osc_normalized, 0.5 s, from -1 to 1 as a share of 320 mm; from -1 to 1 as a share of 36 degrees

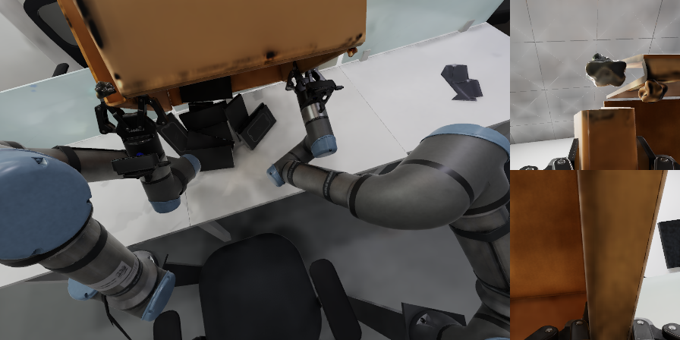R 728 0 316, 90 35 27, 40 -91 -15, 28. L 373 348 517, 53 10 84, 40 -90 -14, 53. Camera 91 -9 774, 43 17 -89, 18 -98 -10

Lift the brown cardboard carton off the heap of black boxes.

[0.005, -0.015, -0.013, 0.014, 0.000, 0.008, 1.00, 0.007, -0.022, 0.006, 0.022, 0.002, 0.001, 0.76]
